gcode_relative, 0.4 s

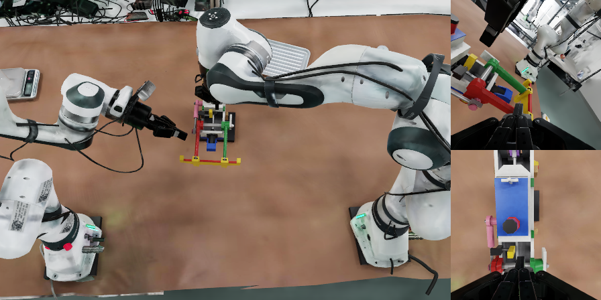R 311 18 321, 1 1 -100, -8 -100 -1, 0. L 219 124 305, -32 -88 -34, -74 2 67, 0. Camera -271 20 1221, 43 -2 -90, -4 -100 0

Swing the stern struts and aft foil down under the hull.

T1 G91 G1 X-0.9 Y-0.1 Z-0.1 A0.0 B0.0 C0.0 S0.1
T2 G91 G1 X-7.5 Y-11.8 Z-10.3 A0.0 B0.0 C0.0 S0.2
